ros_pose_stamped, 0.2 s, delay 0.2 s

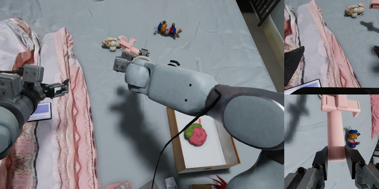R 708 -113 174, 76 -14 -63, 59 -24 77, 27. L 537 203 286, 79 -13 -59, -18 -98 -2, 101. Camera 159 -13 872, 46 -10 -88, -8 -99 8
right_pose: {position: {x: 0.7079, y: -0.1126, z: 0.1743}, orientation: {x: 0.729, y: 0.533, z: 0.297, w: 0.310}}
right_gripper: {position: 0.0267}
left_pose: {position: {x: 0.5370, y: 0.2033, z: 0.2855}, orientation: {x: 0.889, y: -0.082, z: 0.450, w: 0.033}}
left_gripper: {position: 0.1014}

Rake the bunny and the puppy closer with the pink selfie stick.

right_pose: {position: {x: 0.7565, y: -0.2249, z: 0.1682}, orientation: {x: 0.735, y: 0.495, z: 0.325, w: 0.331}}
right_gripper: {position: 0.0000}
